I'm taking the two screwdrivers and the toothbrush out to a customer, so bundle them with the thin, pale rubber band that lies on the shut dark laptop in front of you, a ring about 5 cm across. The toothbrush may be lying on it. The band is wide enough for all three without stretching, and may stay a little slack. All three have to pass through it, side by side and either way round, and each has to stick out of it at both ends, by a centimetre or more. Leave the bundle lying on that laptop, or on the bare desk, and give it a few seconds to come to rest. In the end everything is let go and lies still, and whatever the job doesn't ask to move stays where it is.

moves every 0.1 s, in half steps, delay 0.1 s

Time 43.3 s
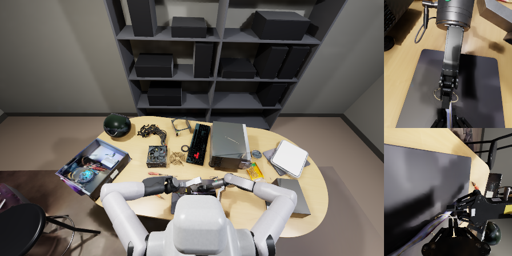C548 R520781352418557497443418498001e627699313 L518786349553584512522500402010e416694314

hold
hold
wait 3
L500500500500498500523
L500500500500498500523
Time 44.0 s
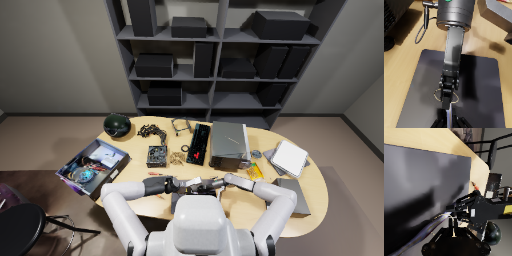C548 R520781352418557497443418498001e627699313 L518787350553584513523501403021e416694314

L500500498500500500518
hold
hold
hold
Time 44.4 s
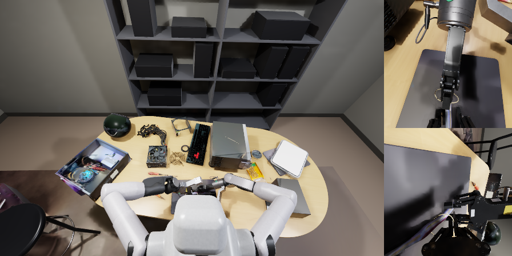C548 R520781352418557497443418498001e627699313 L518787349553584513523500403031e415694314

hold
L490486501
L481470499
L475462500
L477460500
L486476501
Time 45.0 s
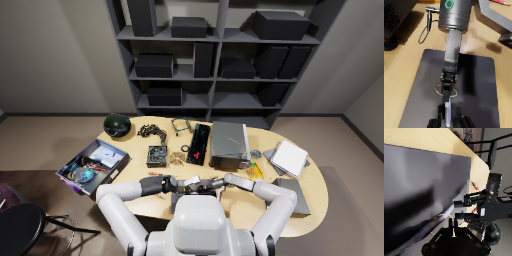C548 R520781352418557497443418498001e627699313 L514781348552584513523500403031e412691312

L497490503
hold
hold
L499498504500500498500e500498500
L497500511499502496500e500496500
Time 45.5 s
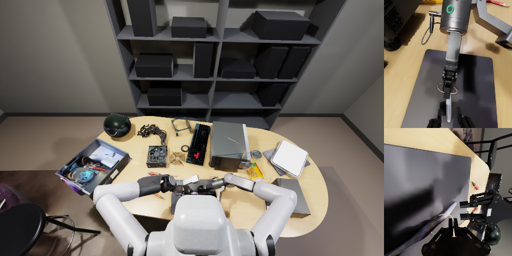C548 R520781352418557497443418498001e627699313 L514779349554583512522500402031e411689310

L489506523500502494500e498494499
L480510534502504491500e498490499
L469512539504508491500e495486497
L457512544506510490500e495484497
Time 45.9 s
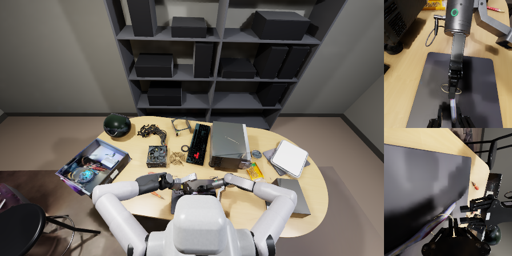C548 R520781352418557497443418498001e627699313 L511780354560580511518500402031e410688310

L447512542506514490500e495482497
L431512538507520494500e495482495
L415514530508524498500e495480495
L400514519508526500500e494480493
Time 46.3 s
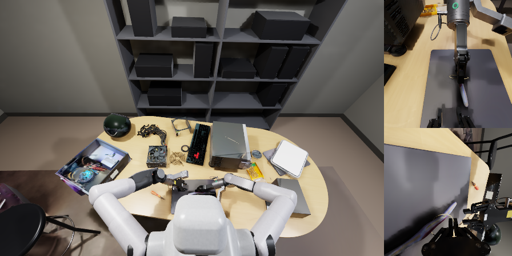C548 R520781352418557497443418498001e627699313 L497781360566575503499504400031e409684309

L387516508505530505500e494480493
L373516497504534509500e494480493
L367512488505534511500e494482493
L363512481501532514500e494482493
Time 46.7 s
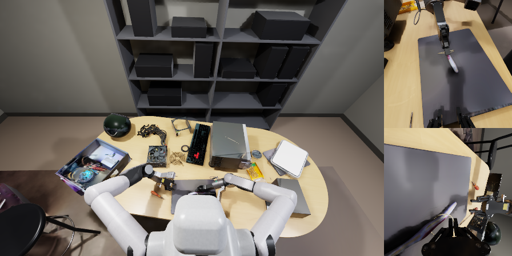C548 R520781352418557497443418498001e627699313 L473784357561578488474506404031e408680308

L368508475500530515500e497484495
L378504475498528515500e497486495
L393502477498522515500e497490495
L418502484499516511500e497492497
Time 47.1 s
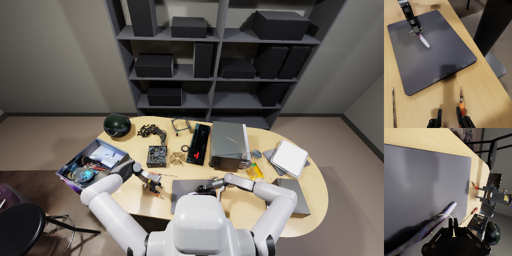C548 R520781352418557497443418498001e627699313 L453784352551582477457502410031e408678307

L448500488500510506500e500494498
L476502496e500498498
L494500500
hold
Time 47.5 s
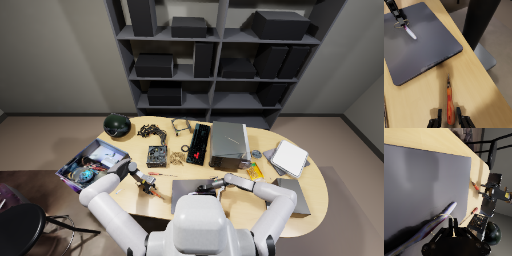C548 R520781352418557497443418498001e627699313 L447784350548584474453500412031e407678307

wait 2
L498510499
L499518496500498500500
L501520496
L501512498e488526486
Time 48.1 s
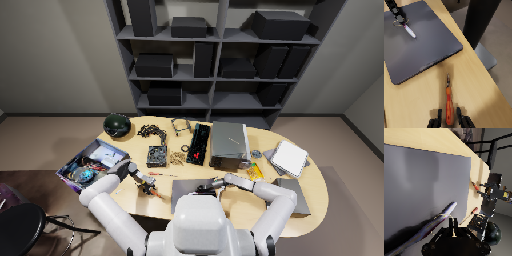C548 R520781352418557497443418498001e627699313 L446787350549584475454500411031e407679306

L500510500e487530483
L502510501
L502512500
L500512500
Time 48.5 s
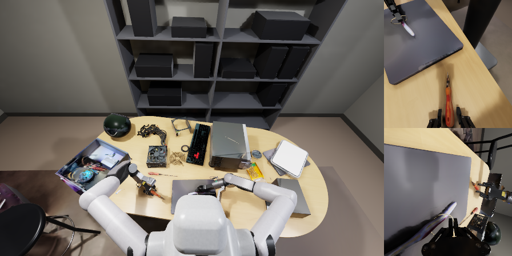C548 R520781352418557497443418498001e627699313 L446789350548584475454500411031e406683305

L502512501e496518493
L502508501e494518491
L502504500
hold
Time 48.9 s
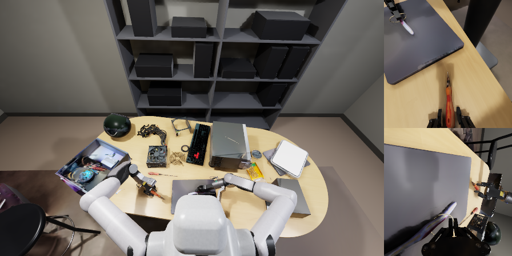C548 R520781352418557497443418498001e627699313 L447790350549584475453500412031e405685304

hold
hold
L498502500500498502469
L498502500500498502469
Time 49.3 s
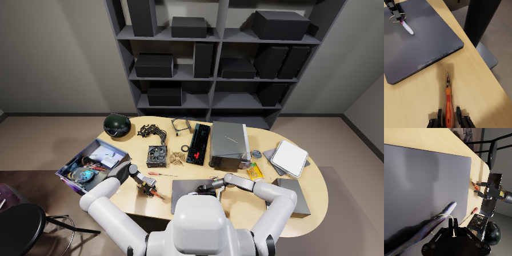C548 R520781352418557497443418498001e627699313 L446790350548584475454500411020e405685304

L502498500500500500481
L500498502500500500483
L500500500500500500483
L500500500500500500483
L500490500
L500480500
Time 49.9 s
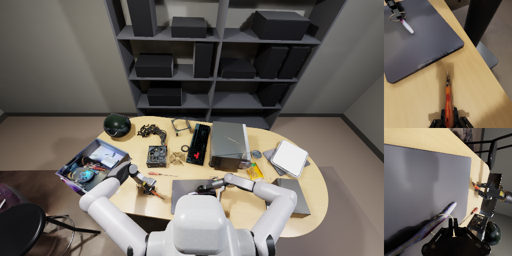C548 R520781352418557497443418498001e627699313 L447789350548584475454500411018e405684303

L500474500
L500474500
L507474502
L511474503
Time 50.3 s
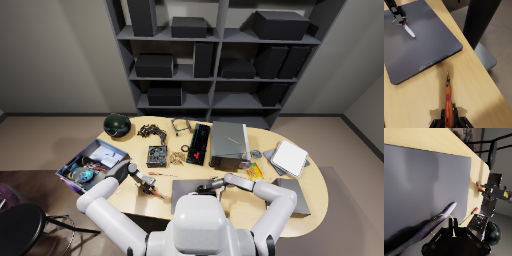C548 R520781352418557497443418498001e627699313 L447785350548584475454500411018e404683302

L509482504
L503492503
hold
hold
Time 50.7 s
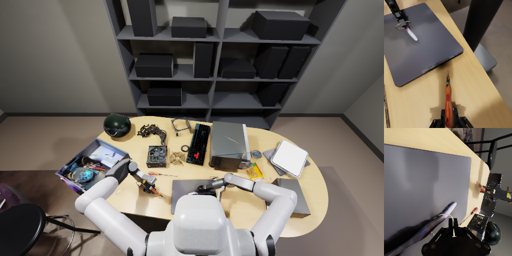C548 R520781352418557497443418498001e627699313 L448783350548584475454500411018e404681303

L527498510501494496490e504498507
L594494530501482489490e517494525
L662494546500470484490e532490546
L690496543499464486490e546484559
L669508523495464495490e550482558
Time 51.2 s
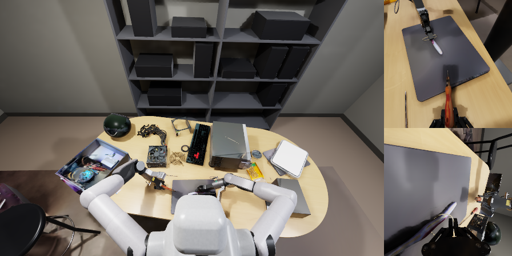C548 R520781352418557497443418498001e627699313 L475782360560579488476504403018e409680308

L627518503492472502490e547482548
L572518492493484506490e533488533
L527510491497494505490e516494513
L505502497
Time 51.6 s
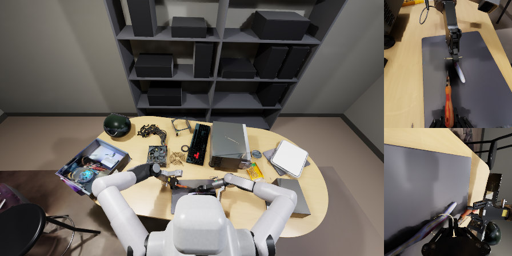C548 R520781352418557497443418498001e627699313 L492784360560580494490500401018e415678315

hold
hold
hold
L513506495500496500490
L526508489500494500490
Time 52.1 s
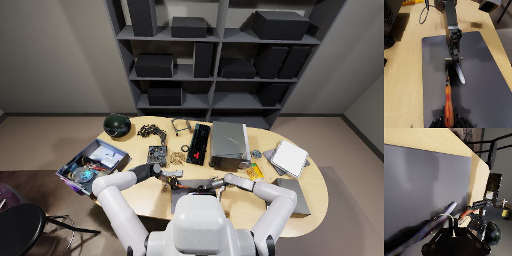C548 R520781352418557497443418498001e627699313 L493784361560580496492501400018e416678316

L536510481498496499490
L541508483500496498490e490534492
L543504489500498500490e492536494
L544500493
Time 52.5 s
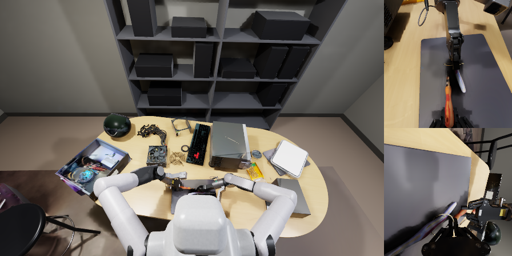C548 R520781352418557497443418498001e627699313 L501786358560580497495500400018e416681316

L543498497500500502490
L544500493
L530498495
L524498496500502502490
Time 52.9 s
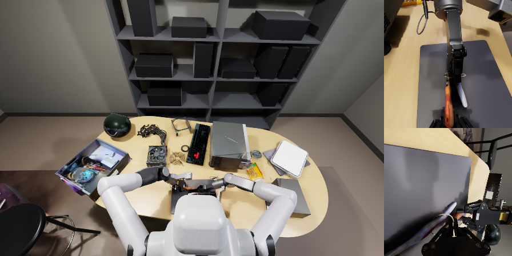C548 R520781352418557497443418498001e627699313 L507786357558581497495500400018e418683318

L525500500e508512506
L529496499500500502490e510512508
L520500497
L518500498500502502490
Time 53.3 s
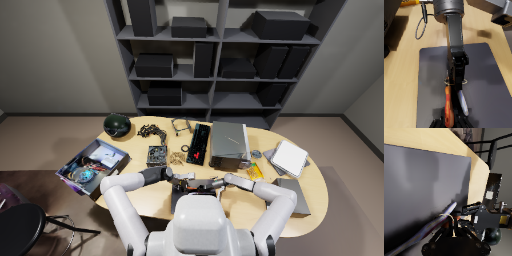C548 R520781352418557497443418498001e627699313 L510786357557582498495500400018e420684319

L514502499
L515500500500500502490
L513500501
L514500499500500502490
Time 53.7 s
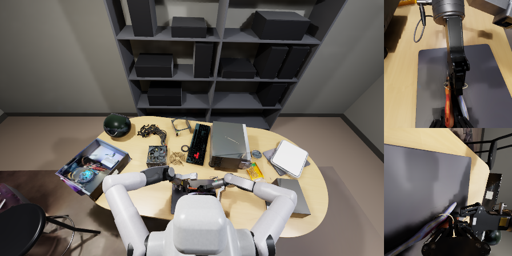C548 R520781352418557497443418498001e627699313 L513786357556583498495501400018e421684321

L514502499
L512500497
L506500499
hold
